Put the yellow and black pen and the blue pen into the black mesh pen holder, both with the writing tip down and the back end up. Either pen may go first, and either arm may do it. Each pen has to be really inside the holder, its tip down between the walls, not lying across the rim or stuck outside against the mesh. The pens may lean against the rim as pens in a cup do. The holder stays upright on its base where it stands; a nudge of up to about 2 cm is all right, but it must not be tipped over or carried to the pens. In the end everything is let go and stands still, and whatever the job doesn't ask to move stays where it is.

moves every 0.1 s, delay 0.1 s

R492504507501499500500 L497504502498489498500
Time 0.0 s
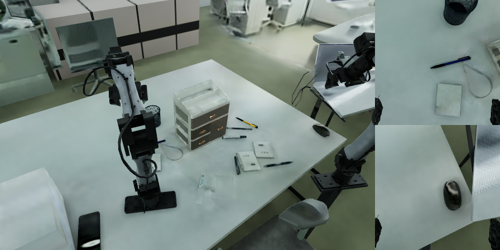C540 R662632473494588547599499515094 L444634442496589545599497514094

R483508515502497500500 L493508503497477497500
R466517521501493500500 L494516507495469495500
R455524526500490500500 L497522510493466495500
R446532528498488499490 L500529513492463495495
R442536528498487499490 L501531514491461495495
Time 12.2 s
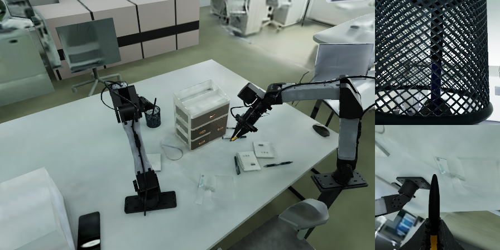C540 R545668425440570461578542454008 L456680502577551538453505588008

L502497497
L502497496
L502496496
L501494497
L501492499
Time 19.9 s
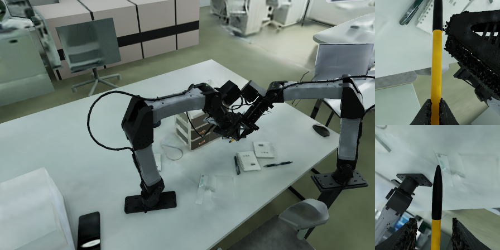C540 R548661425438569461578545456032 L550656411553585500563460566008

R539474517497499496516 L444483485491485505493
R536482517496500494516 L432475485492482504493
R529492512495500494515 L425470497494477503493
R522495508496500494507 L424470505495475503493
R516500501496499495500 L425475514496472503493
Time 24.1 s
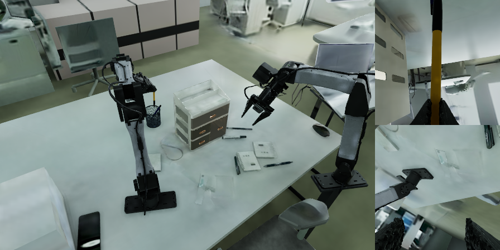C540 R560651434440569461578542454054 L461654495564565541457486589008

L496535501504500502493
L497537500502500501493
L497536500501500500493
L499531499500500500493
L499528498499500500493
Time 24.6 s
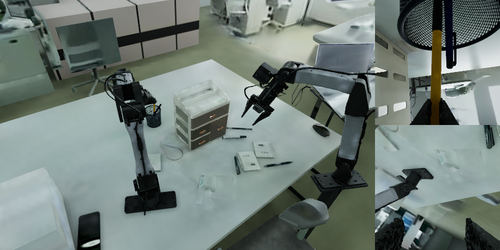C540 R560651434440569461578542454054 L460669495564565541457487589008

L501521498
L501516498
L501513497
L501512496
L501512495497500499493
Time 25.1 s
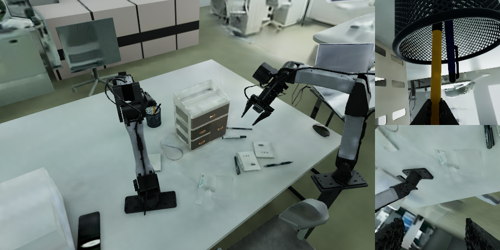C540 R560651434440569461578542454054 L460671496564565542457485589008

L502512495497500499493
L501510496497500499493
L501506497
L500502499
hold
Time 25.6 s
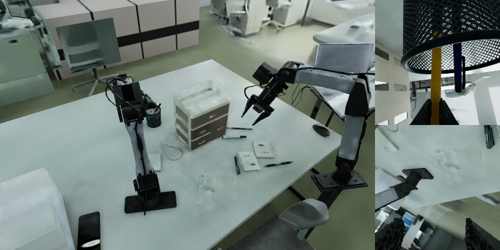C540 R560651434440569461578542454054 L460674494564565540457488589008

hold
hold
L500500500500500500521
L500500500500500500521
L500500499500500500516
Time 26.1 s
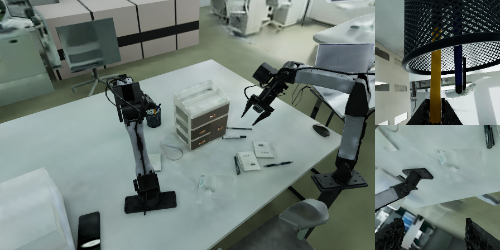C540 R560651434440569461578542454054 L460674494564565540457488589027

L500500500
hold
hold
L499489492498501499500
L497478484497503499500
L490466480497502499500
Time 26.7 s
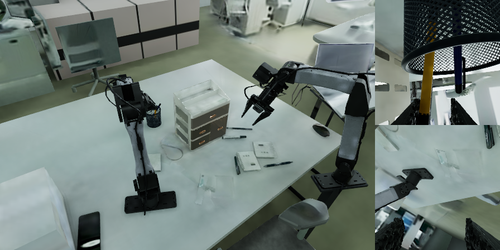C540 R560651434440569461578542454054 L459674493565566539458489590028

L485454480
L482453483500501499520
L483455484500501499520
L487463487500500499518
L491473490500500499509
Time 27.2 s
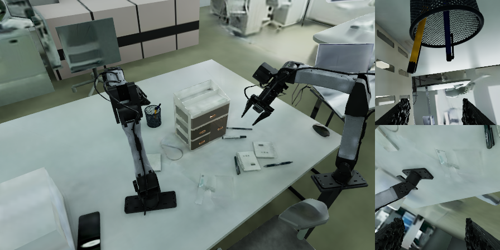C540 R560651434440569461578542454054 L450659490563565542457485589051

L498487492498501499505
L502492495
L503495497
L503495497
L503494498
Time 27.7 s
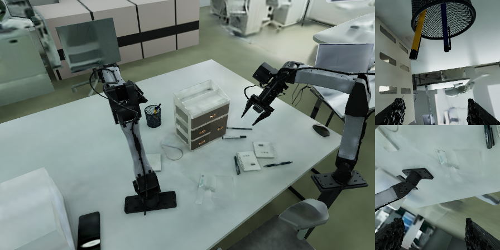C540 R560651434440569461578542454054 L449657489564566541457486589055

L503493498
L503494499
L502497499
L502499499
hold
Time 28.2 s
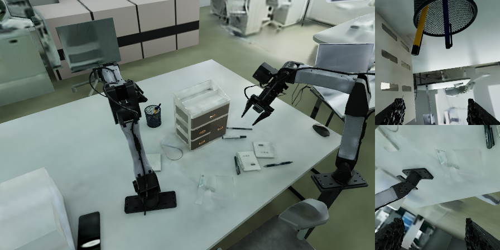C540 R560651434440569461578542454054 L449655488564566540457487589055

hold
hold
hold
hold
hold
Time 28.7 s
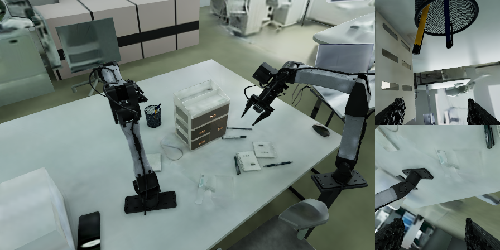C540 R560651434440569461578542454054 L449655488564565540457487589055

hold
hold
hold
hold
hold
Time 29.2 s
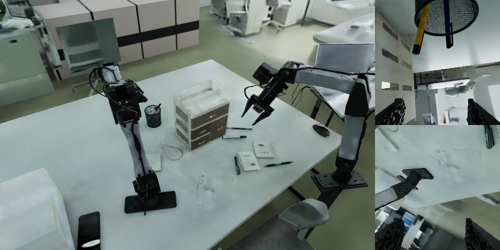C540 R560651434440569461578542454054 L449655488564565540457487589055

hold
hold
hold
hold
hold
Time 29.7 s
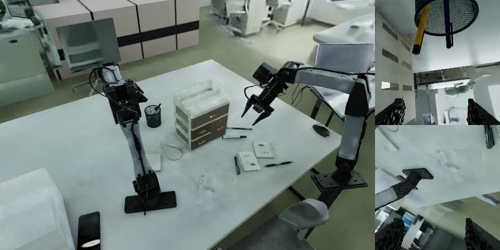C540 R560651434440569461578542454054 L449655488564565540457487589055

done
